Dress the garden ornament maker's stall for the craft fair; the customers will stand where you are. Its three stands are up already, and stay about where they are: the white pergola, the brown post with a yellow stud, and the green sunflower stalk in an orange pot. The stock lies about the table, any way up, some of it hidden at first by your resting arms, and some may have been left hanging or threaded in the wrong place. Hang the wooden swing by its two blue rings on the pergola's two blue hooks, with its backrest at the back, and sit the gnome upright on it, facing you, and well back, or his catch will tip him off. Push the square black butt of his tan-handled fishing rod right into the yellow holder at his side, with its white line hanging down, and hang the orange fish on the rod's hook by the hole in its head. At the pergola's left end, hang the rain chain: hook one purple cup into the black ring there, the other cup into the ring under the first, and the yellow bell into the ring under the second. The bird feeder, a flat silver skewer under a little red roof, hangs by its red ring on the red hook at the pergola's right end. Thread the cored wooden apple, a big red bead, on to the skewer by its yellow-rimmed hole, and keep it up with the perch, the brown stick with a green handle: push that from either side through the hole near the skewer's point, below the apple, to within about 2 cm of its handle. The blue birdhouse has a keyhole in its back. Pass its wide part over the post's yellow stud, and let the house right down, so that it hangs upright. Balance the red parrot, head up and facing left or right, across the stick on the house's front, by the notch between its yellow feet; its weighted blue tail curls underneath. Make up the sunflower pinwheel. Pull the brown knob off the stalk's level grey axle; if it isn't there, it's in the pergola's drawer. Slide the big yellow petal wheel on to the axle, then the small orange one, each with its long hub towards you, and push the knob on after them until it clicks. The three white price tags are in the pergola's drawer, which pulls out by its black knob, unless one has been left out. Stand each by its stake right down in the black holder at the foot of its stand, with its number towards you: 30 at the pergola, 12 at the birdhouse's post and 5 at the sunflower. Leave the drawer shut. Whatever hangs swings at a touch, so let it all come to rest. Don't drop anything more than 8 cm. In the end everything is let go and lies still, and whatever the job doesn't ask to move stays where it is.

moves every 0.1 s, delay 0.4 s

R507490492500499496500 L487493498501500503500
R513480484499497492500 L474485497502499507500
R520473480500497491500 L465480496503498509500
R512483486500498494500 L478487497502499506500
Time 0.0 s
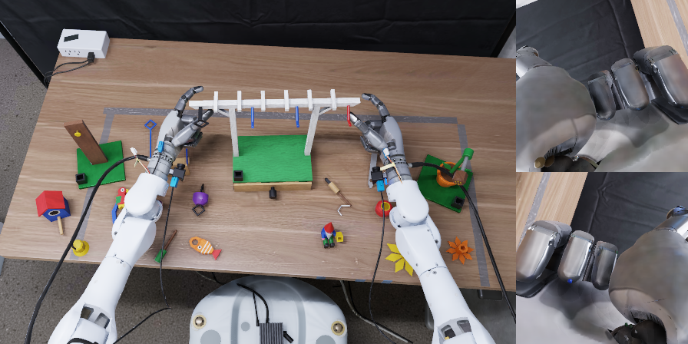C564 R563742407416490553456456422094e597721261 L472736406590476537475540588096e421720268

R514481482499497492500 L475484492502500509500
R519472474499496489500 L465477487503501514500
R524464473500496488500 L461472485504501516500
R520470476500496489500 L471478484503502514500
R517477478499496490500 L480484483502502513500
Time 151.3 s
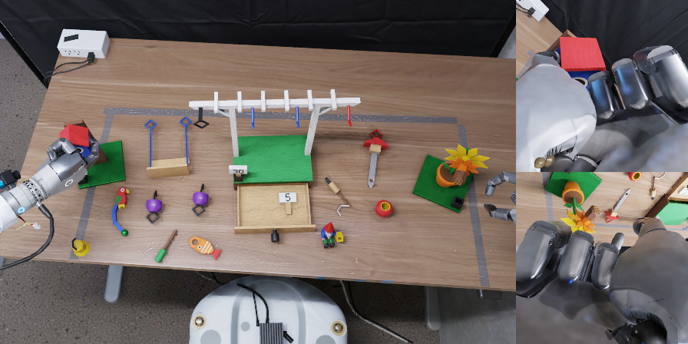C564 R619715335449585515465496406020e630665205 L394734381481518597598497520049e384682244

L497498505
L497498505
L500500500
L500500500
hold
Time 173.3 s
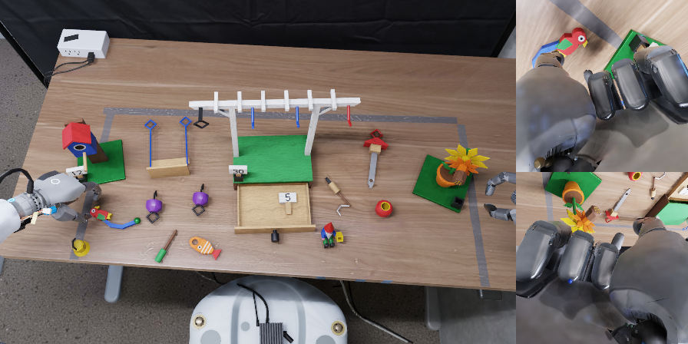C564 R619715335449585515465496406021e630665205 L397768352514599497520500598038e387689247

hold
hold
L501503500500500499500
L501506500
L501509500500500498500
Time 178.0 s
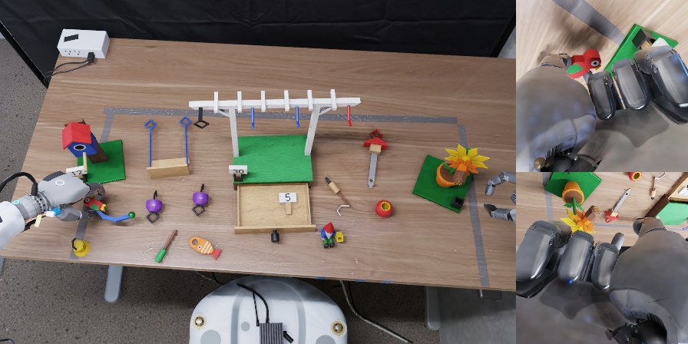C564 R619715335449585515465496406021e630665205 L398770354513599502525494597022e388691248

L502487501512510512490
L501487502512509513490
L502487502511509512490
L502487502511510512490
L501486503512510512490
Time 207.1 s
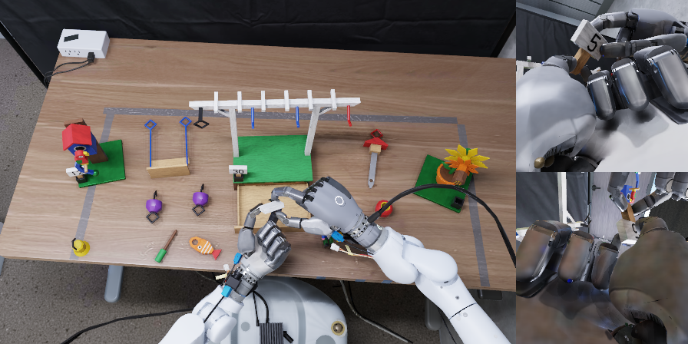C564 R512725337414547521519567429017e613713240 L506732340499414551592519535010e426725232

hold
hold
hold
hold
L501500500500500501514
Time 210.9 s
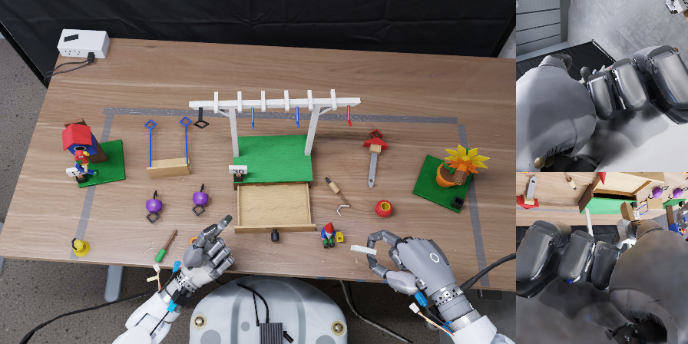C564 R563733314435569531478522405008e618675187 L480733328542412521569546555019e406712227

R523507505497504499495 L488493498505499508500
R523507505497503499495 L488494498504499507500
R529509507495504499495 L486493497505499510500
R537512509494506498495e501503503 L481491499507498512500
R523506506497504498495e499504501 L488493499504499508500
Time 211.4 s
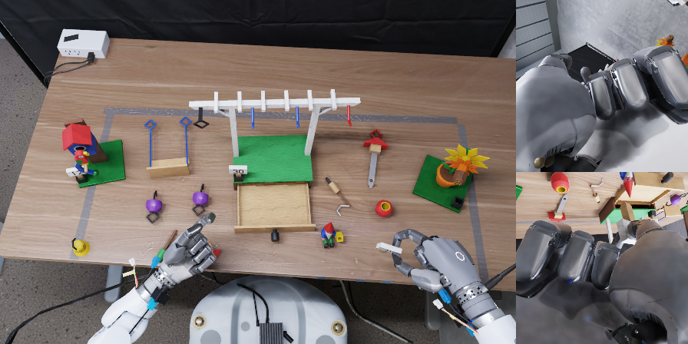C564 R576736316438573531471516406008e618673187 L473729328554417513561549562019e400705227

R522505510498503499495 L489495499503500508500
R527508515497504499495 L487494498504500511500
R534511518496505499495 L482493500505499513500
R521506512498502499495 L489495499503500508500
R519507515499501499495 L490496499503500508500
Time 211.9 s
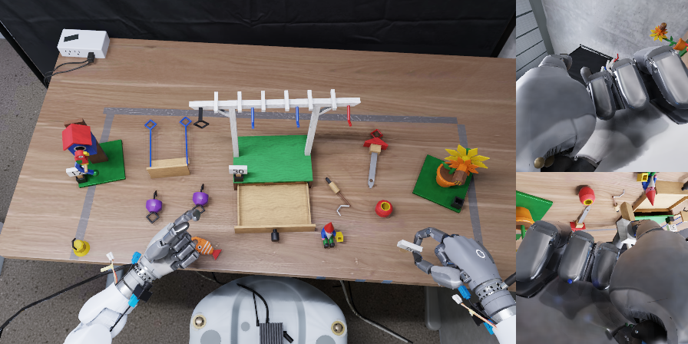C564 R588740318441575529465509407008e619673189 L466726327565425508553553567019e394699227

R522509521 L487495499504500511500
R527512526499502500495 L483493500505499513500
R517507517 L490496499503500508500
R515507517499501499495 L491497498503500508500
R520510522 L487496499504500511500
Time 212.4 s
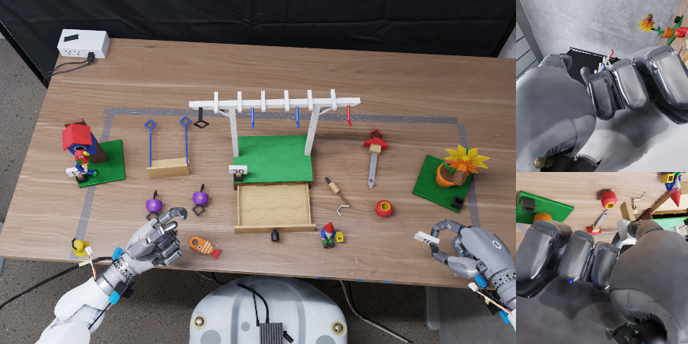C564 R601745325443577529461506408008e623675195 L459724328577437504542556571019e389690228

R525511527499501500495 L482494501505500513500
R516507518 L489497500502500508500e499493491
R516508518499501499495 L490498499502500508500e501496486
R520510522 L485495500504498510500
R526511527499502500495e504510531 L481492502506498513500
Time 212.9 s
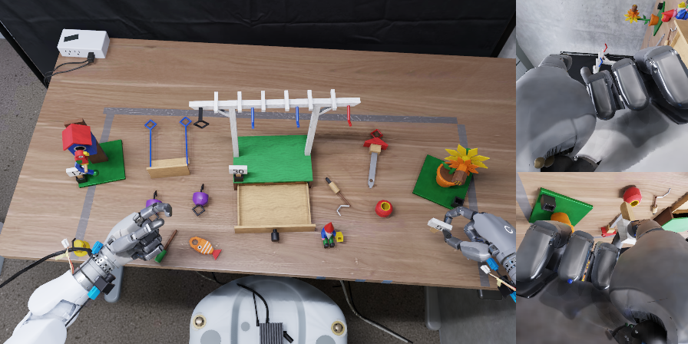C564 R611750335444578528459504409008e627678206 L452721328587451500532557576019e385681229

R517507518e501509519 L488497500503499508500
R516507519499501500495 L488497500502500508500e501495491
R520509523 L486497500503500511500e501495488
R526510528499502499495 L480492502506498512500
R517506519 L487494501504499507500
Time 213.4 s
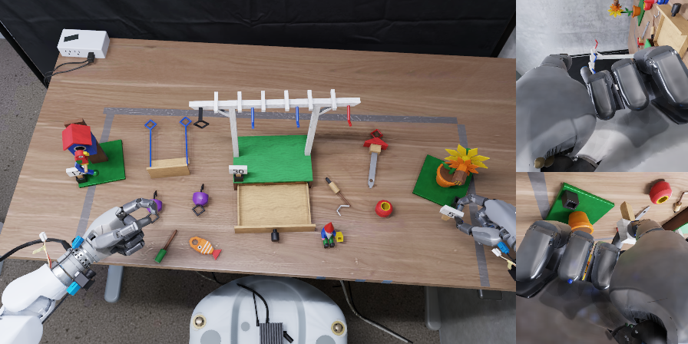C564 R620754342445579528458503409008e629681217 L447720329593464499522556580019e384676226

R516506519 L487496501503499508500
R521509523499501499495e494521528 L485497501504499511500
R527510530e491525535 L481495502505499512500
R516500523 L488496501503499507500
R507496513 L484496502503499511500
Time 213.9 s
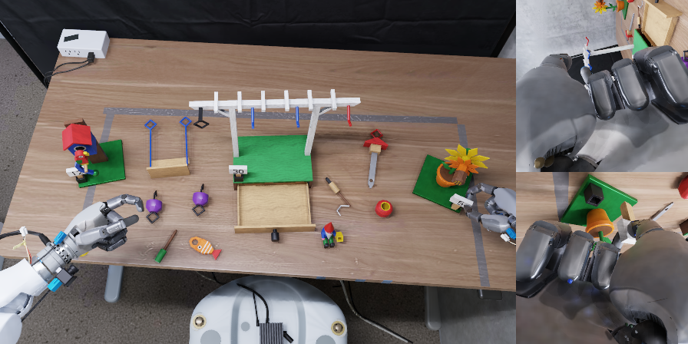C564 R629759351445579527457501410008e630686229 L440719329598481497513554583019e384673222

R501497504 L479497502505499517500
L473493505506499519500
L473494505505499519500
L473495506505499520500
L473495507505499520500
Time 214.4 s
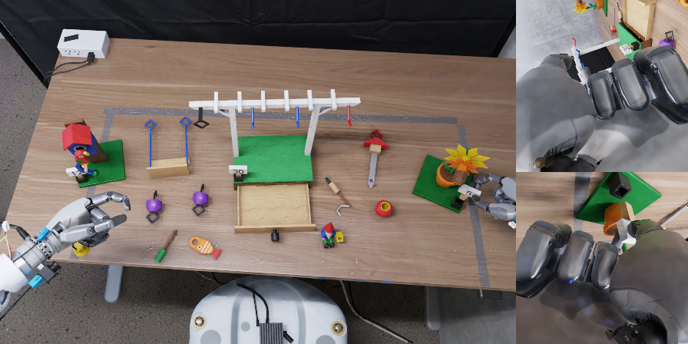C564 R636761358446580528455501411008e628692238 L432717330600503498501548588019e384669219

L475495507505499519500
L475496507505499519500e502497492
L475496506505499520500e502498492
L475494508506499520500
L476492509506500519500
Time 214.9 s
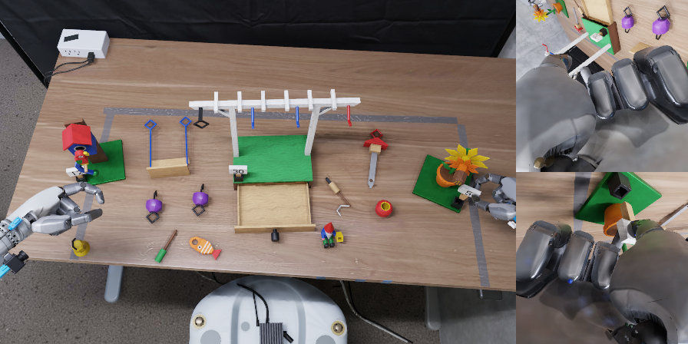C564 R636761358446580527455501411008e628692238 L420717333594533500486539591019e384664216

L476495507505500519500
L478496506504499518500
L482496505504499515500
L487497504503500512500
L493498502502500507500
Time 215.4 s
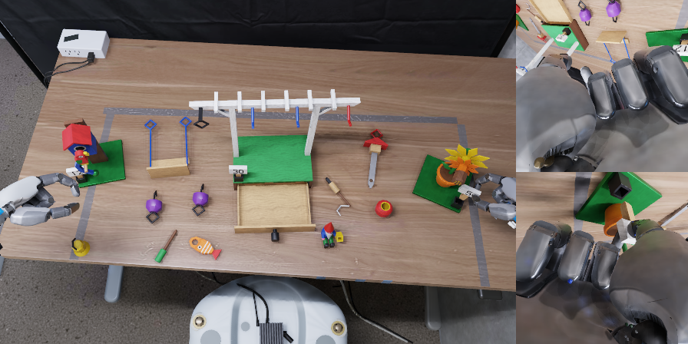C564 R636761358446580527455501411008e628692238 L408716337577563505475523594019e384662213

L495498501501500505500
L493499501501500506500
L493499502502500506500
L494499502502500506500
L494499501501501506500
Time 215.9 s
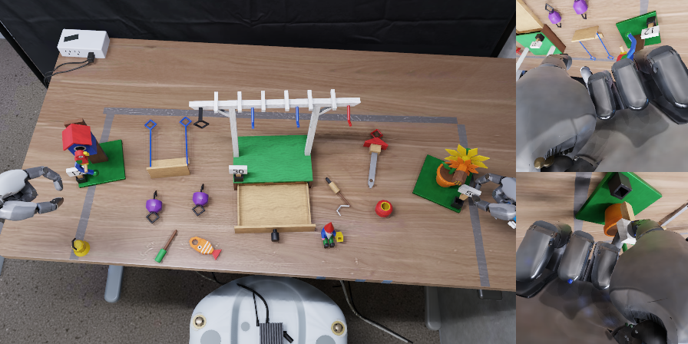C564 R636761358446580527455501411008e628692238 L400716339562578510470512595019e385660211

L494498502501501506500
L496499502501500505500
Le501504498
hold
hold
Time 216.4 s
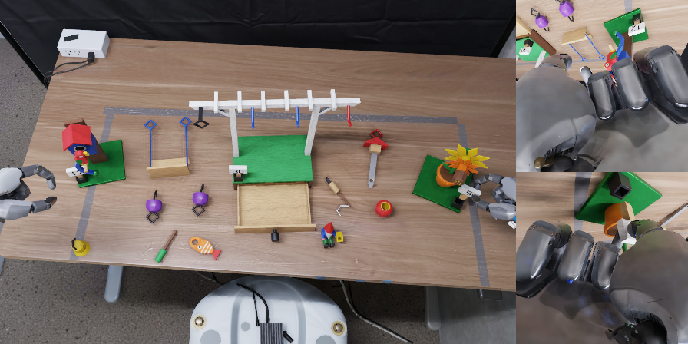C564 R636761358446580527455501411008e628692238 L396715340554583512469506595019e385660211

hold
hold
hold
hold
hold
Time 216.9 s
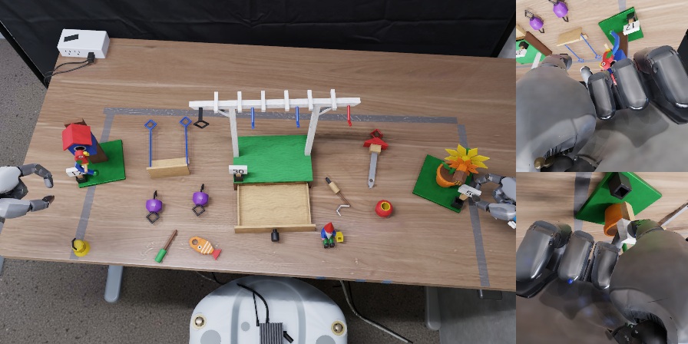C564 R636761358446580527455501411008e628692238 L395715340551585513468505595019e385661211

R500503500
R501505500
R500507499
R500507499
R500507500
R500506500
R499505501
R499505500
R499505500
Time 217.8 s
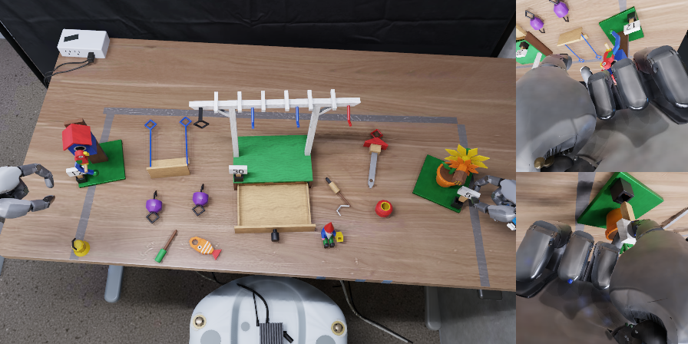C564 R637764358446580527455500411008e627693239 L396715340551585513469504595019e385661210

R500505500
R499506501
R499506501
R500506500
R500505500
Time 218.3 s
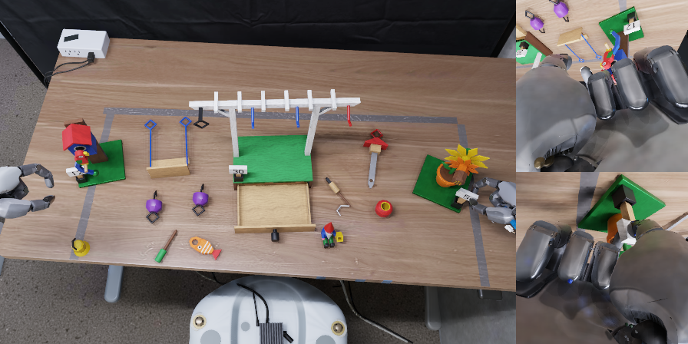C564 R637766358446580527455500411008e626695241 L396715340551585513469504595019e385661210

R500506500
R500507500
R500507500
R500506500
R500504500
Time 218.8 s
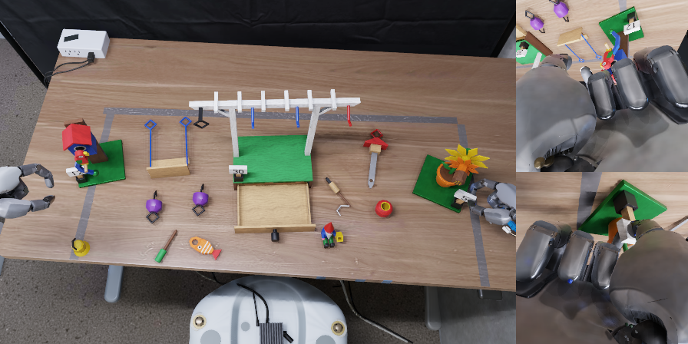C564 R637769358446580527455501411008e625697243 L396715340551585513469505595019e385661210

R500503500
R500500500
hold
R500500499
hold
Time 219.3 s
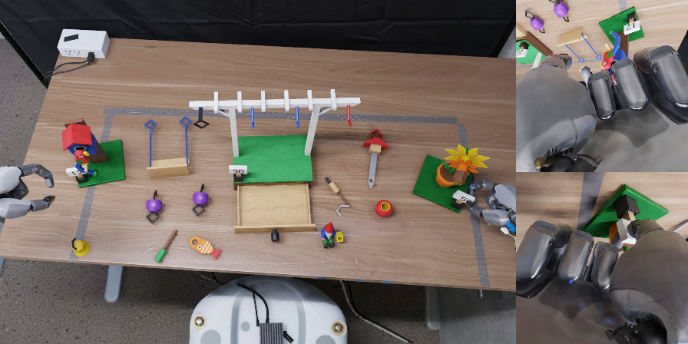C564 R637771359446580528455501411008e625698244 L396715340551585513469505595019e385661210

hold
R500500499500500500528
R500500499500500500528
R500500500500500500519
hold
hold
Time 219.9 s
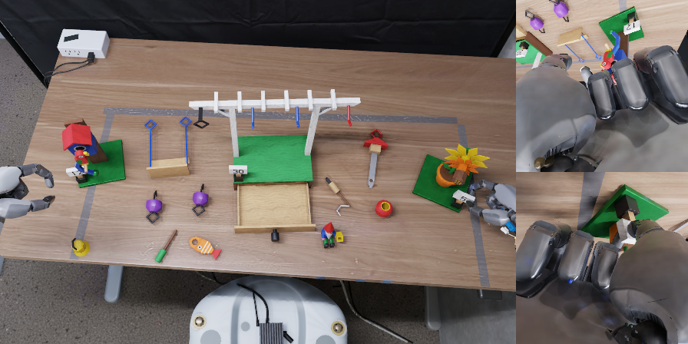C564 R637771358446580528455501411010e625698244 L396715340551585513469505595019e385661210

hold
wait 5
R508488496 L512505498501505502513
R516476492 L525510497502510505513
R522469489 L534512497502513505507
R509470486499499499500 L535512498501513505500
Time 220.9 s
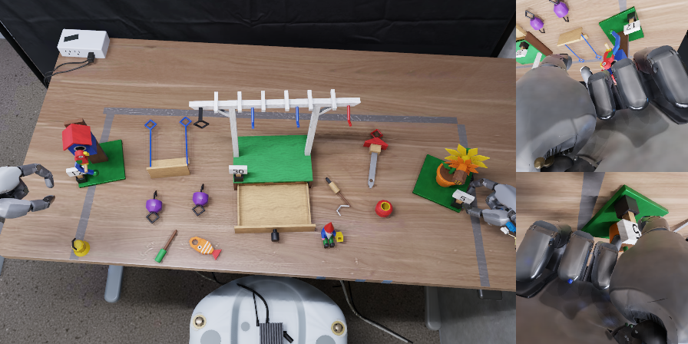C564 R637771358446580528455501411031e625697243 L396715340551585513469505595019e385661211

R497471484499498498500 L534513498501513506500
R489472482498497498500 L533512497502513506500
R486475480497497499500 L534512497502513505500
R483475480497497499500e504481468 L533512497501512505500
R482474480497497498500e500490465 L534512497501513505500e498506510
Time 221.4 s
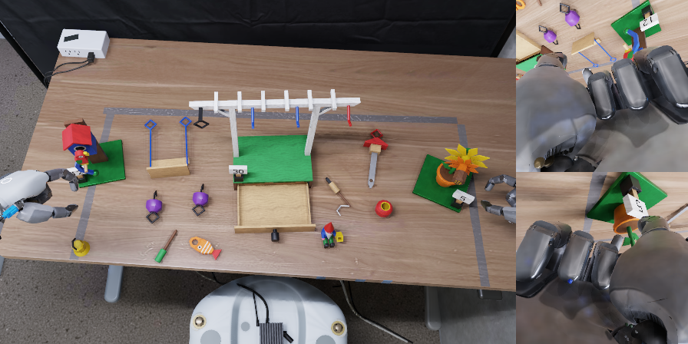C564 R642757355446580528455501411031e629690238 L407720338545589507485500599031e384661212

R484469482 L534512497502513505500e498507511
R484466485500498499500 L534511498502513505500
R483469484499497498500 L535511498502513505500
R484469484498498498500 L533511497503512506500
R484468485498498499500 L531510497504512505500
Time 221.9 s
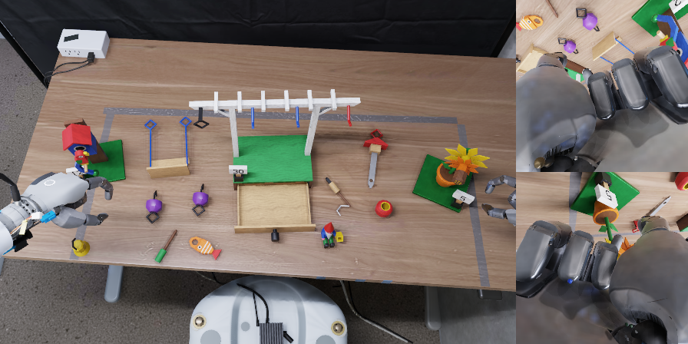C564 R634742347447582523459499409031e631678222 L424728336535594501509496600031e383662217

R483468485499498499500 L530509497504512505500
R483468485499498498500 L529510497504512505500
R483468485499498498500 L529510497505512505500
R483468485499498499500 L528510497505512505500
R490481491 L532511496506514505500e499508515
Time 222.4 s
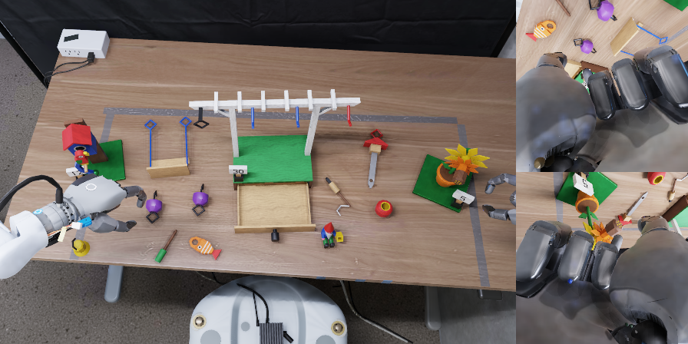C564 R625726340448584518463497407031e630674211 L438733334525597500529492595031e382663223

R497493497 L536512496506516506500e499509518
L527507497504511504500
L527506498505511504500
L530511498507514506500
L527509496504511504500
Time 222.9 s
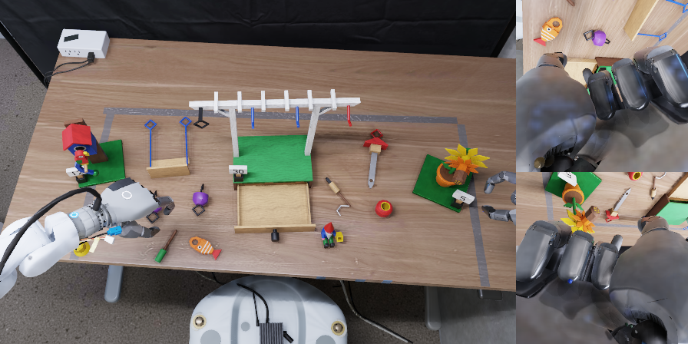C564 R619715335449585516465496406031e628672204 L450739332517598505548488587031e381664229

L527509496504511505500
L530512497506514507500e500502524
L527508495504511504500e500505518
L526508497506511504500
L530511499508513507500
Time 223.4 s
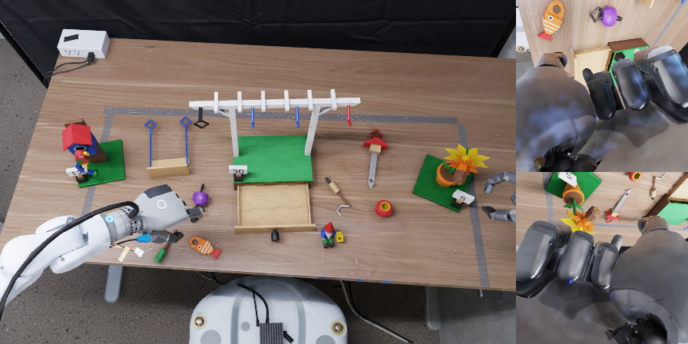C564 R619716335449585515465496407031e628672204 L463744331509599512566485573031e381664239

L525509495505511505500
L525508495506510505500
L529510499510512507500
L538511496512515508500
L542511500515517509500e511563511
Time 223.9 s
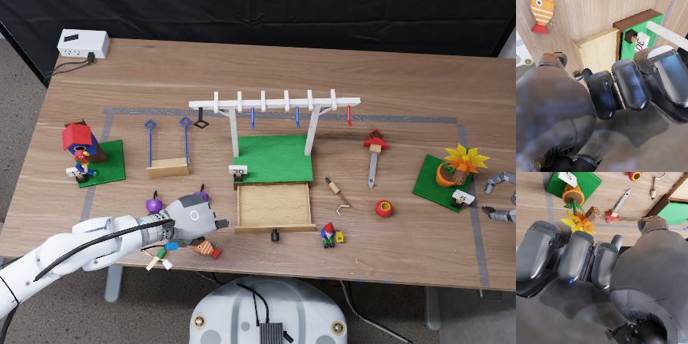C564 R619716335449585515465496407031e628672204 L475748329503598521580485558031e382665248

L549512499516519509500e518577509
L556508498515519507500
L550505499513516505500
L541507498512514506500
L526505496507509503500
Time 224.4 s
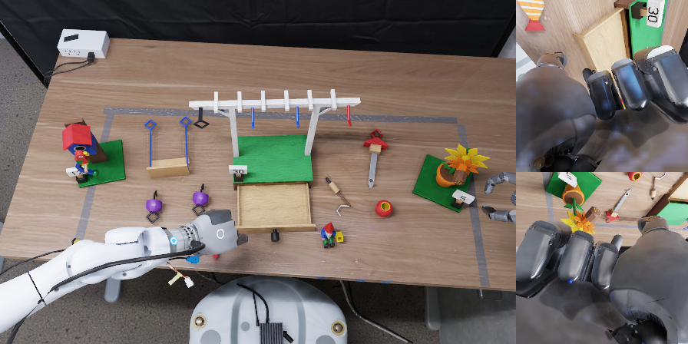C564 R619716335449585515465496407031e628672204 L488757326495592539593490535031e385679254

L523505495506509504500
L519508499509511507500
L518505497506509504500
L513506499502505501500
L509509503501502501500
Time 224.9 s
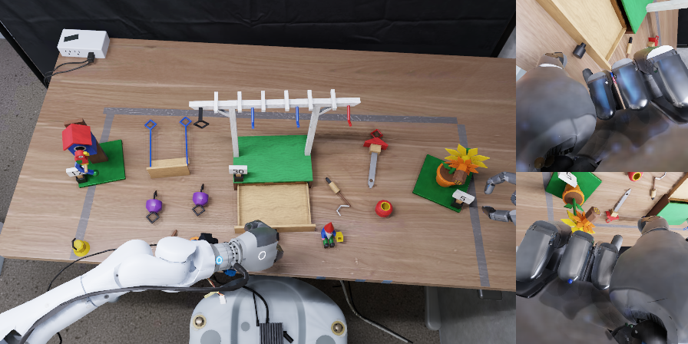C564 R619716335449585515465496407031e628672204 L504760325497583556599494515031e394699259

L507511504501502501500
L506509503
L504508502
L504507502500501501500
L504507502
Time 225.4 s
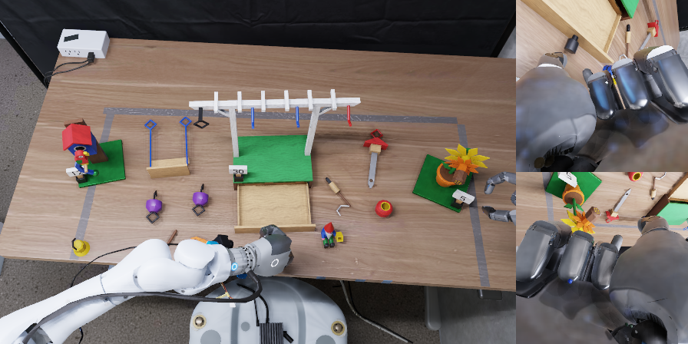C564 R619716335449585515465496407031e628672204 L510764326499578563600498504031e399705262

L504507502501501501500
L503506501
L502504499
L501502500
hold
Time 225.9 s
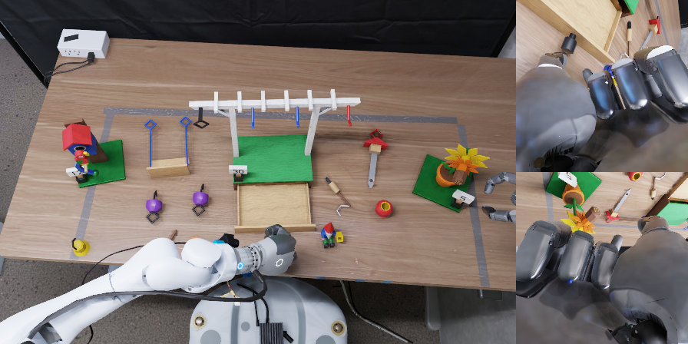C564 R619716335449585515465496407031e628672204 L513767327499577564600499502031e401707263

L499502500
L499502500
L499502499
hold
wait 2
L499509506
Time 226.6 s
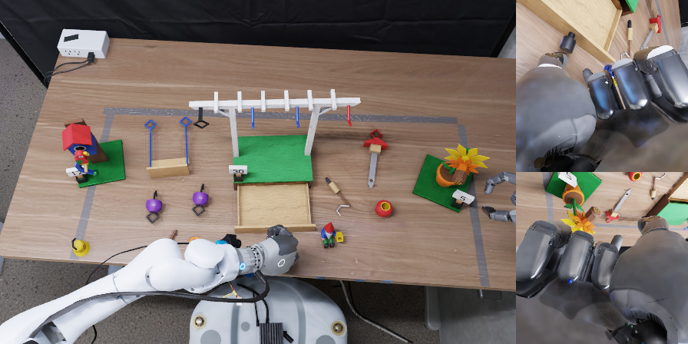C564 R619716335449585515465496407031e628672204 L513768327499576565600500502031e403708264

L498515512
L498513511
L500509509
L501508509
L500508509
L500507508
L501506506
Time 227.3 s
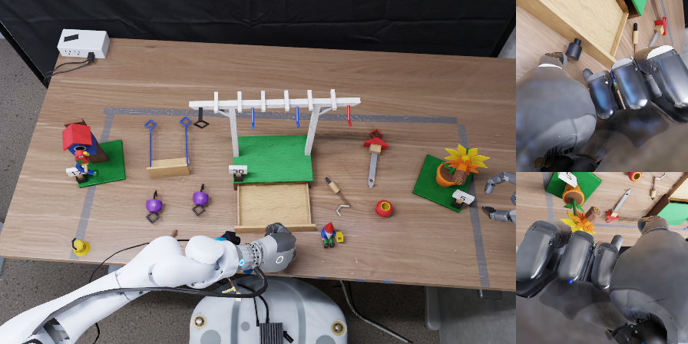C564 R619716335449585515465496407031e628672204 L513773330499577564600500502031e403709264

L501503504
L501502504
L501502505
L501503506
L501503506
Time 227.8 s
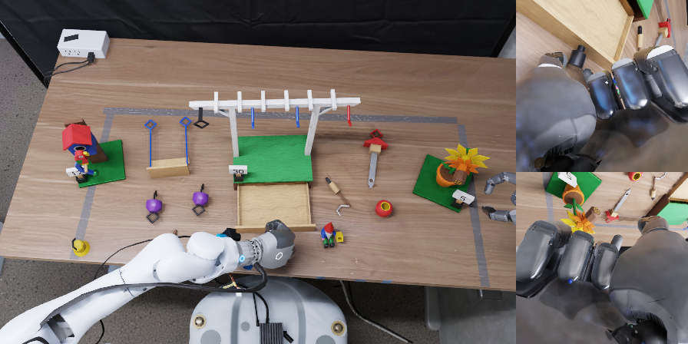C564 R619716335449585515465496407031e628672204 L513777333499577564600500502031e405710266

L500502504
L500500502
hold
hold
L501499501500500500467
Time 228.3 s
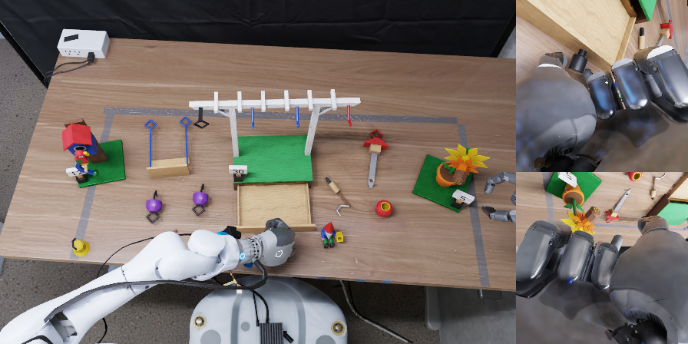C564 R619716335449585515465496407031e628672204 L513779335499577564600500502031e406710266

L501499501500500500467
L500500501500500500485
L500499500500500500485
L500499500500500500485
hold
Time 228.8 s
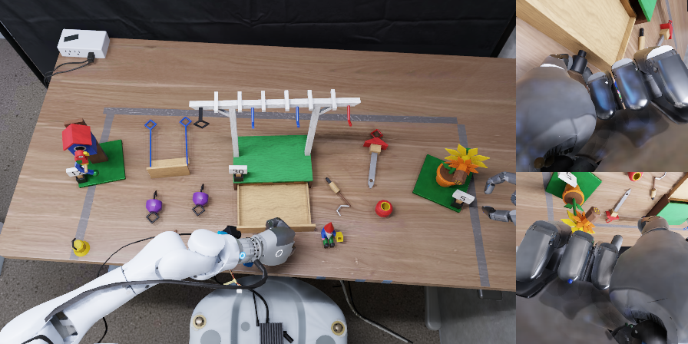C564 R619716335449585515465496407031e628672204 L513779335499577564600500502018e406710267

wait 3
L500500506
L500500511
L499499524
L498499534
L499499527
L499500528
L499500531
L499499526
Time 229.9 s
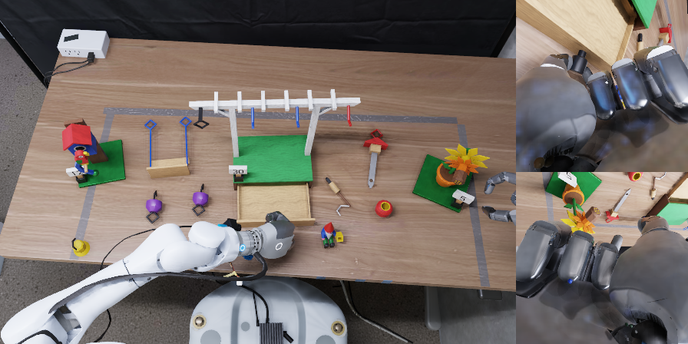C564 R619716335449585515465496407031e628672204 L513779343499577564600500502018e408710270

L499500521
L499500520
L499500520
L500500516
L500500513
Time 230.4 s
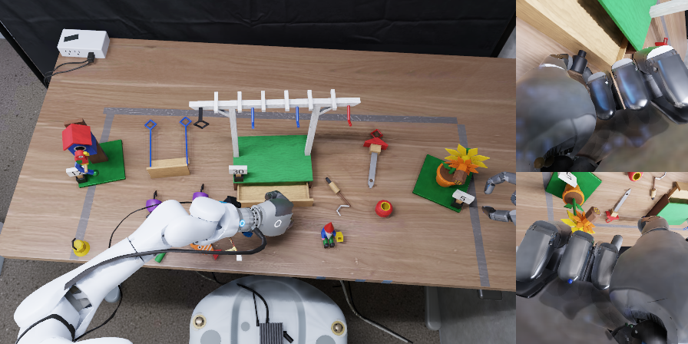C564 R619716335449585515465496407031e628672204 L512779354499577564600500502018e412710278

L500500509
L500500507
L500500507
L500500507
L500500506
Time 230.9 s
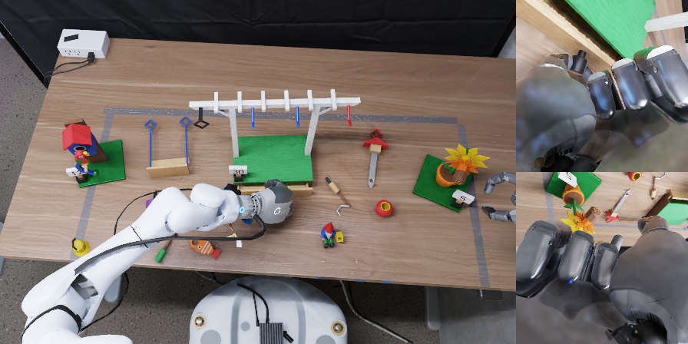C564 R619716335449585515465496407031e628672204 L512779361499577564600500502018e414709282

L500500506
L500500507
L500500505
L500500502
hold
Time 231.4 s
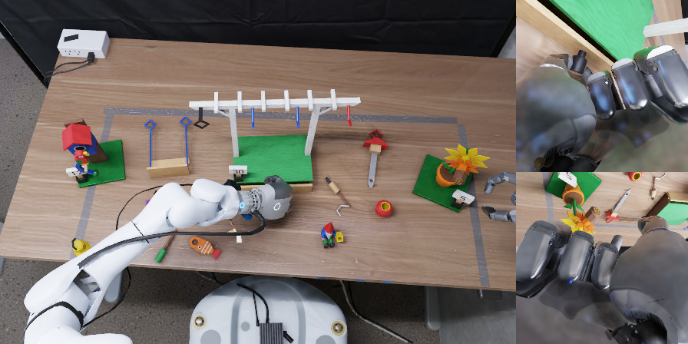C564 R619716335449585515465496407031e628672204 L512779364499577564600500502018e415709283

hold
L500500501500500500524
L500500501500500500524
L500500501500500500518
hold
hold
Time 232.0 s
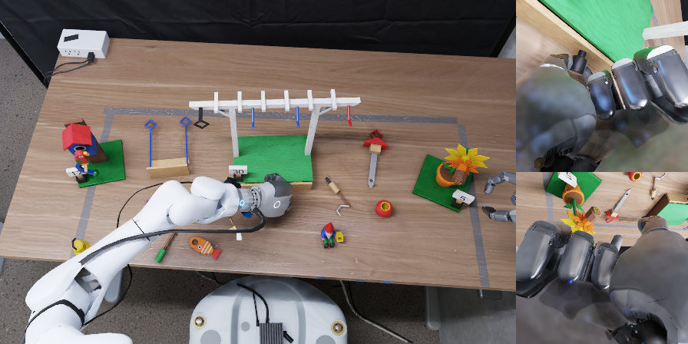C564 R619716335449585515465496407031e628672204 L512779365499577564600500502019e415709284

hold
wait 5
R496504508504503501511 L501489490
R492509517508506502511 L501477481
R487513519509507503506 L502470475
R490509511506504502500 L499482485
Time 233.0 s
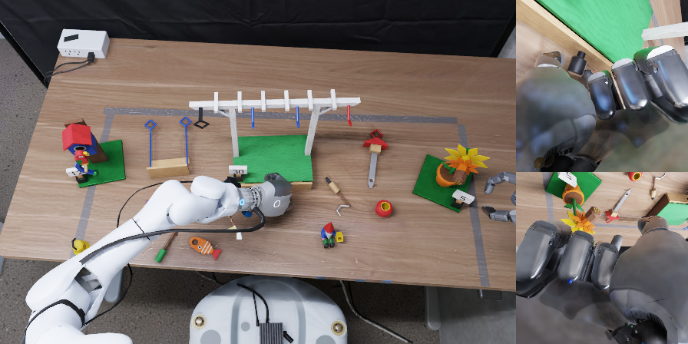C564 R619716335449585515465496407031e628673204 L512778365499577564600500502037e415709284

R486511514507505503500 L488486489499497497500
R484513524511510504500 L476485490496493495500
R483513516508507504500 L478488493497494497500
R480513515507506505500 L477490496497491496500
R480513523510510505500 L474489493495488492500
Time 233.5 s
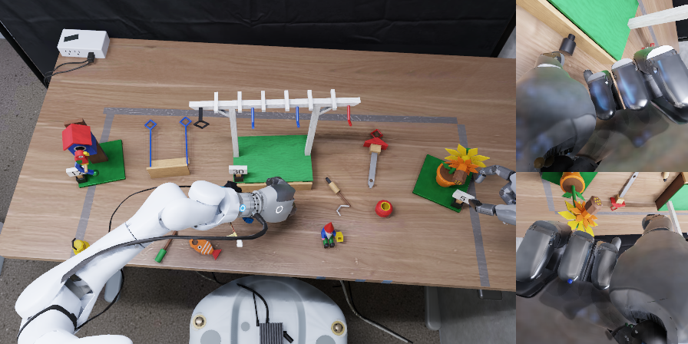C564 R616719342449581531456506411041e627676203 L513769357500577564600499502037e411708281

R480512516507507504500 L477494495496491494500
R477512515506507505500 L473494495495491495500
R480511521508511505500 L470489493494489492500
R479510516506508505500e492525511 L472491497496491495500
R478509517505508505500e489528514 L471494495495490495500
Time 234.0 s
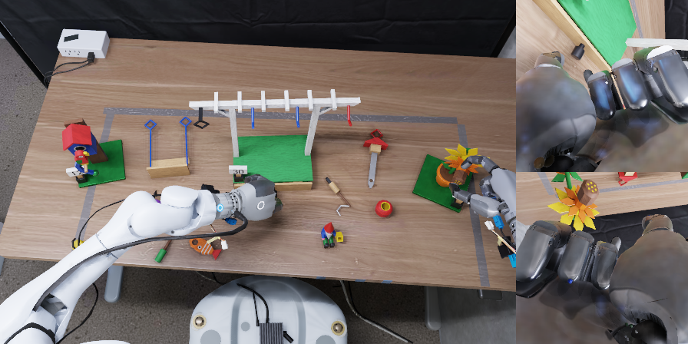C564 R609726353451570552440517422041e624685205 L501762355499582557598489518037e402704271

R482509523506513506500 L470489492494488492500
R481507518505509505500 L472493495496491495500
R481507518504509506500 L472494493495491495500e485478482
R487510523504513506500 L470490492493489492500
R485508518503509506500 L473492495496491496500
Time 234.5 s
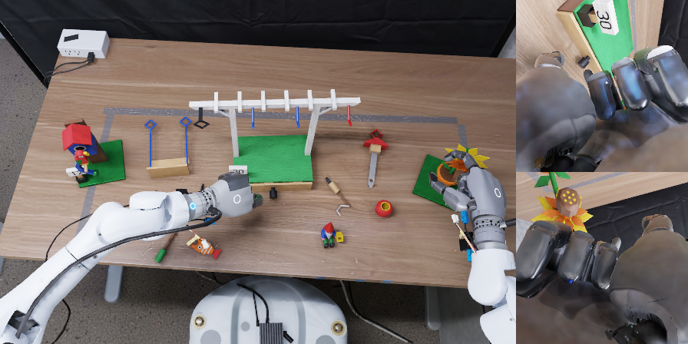C564 R604731362460560569424520438041e620697211 L489756353501587548590478537037e394698262

R485508520501509506500 L473494493495491496500
R492513523500514506500 L471490490493489492500
R489510519500510505500 L474493494495491495500e498495477
R488510519499510505500 L471495494495491495500e501503474
R494515521498514505500 L470490492494489492500
